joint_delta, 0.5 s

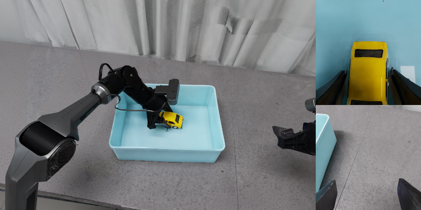R joints -19 67 -63 39 52 -48, 338 -298 184, 74 21 -64, 27 -96 -1, 71. L joints -20 124 -109 -35 66 81, 431 8 23, 6 -56 -83, -100 1 -7, 49. Camera 3 -29 636, 62 11 -78, 17 -99 0

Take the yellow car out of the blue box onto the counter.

R500500500500500500501 L500497499506500506486
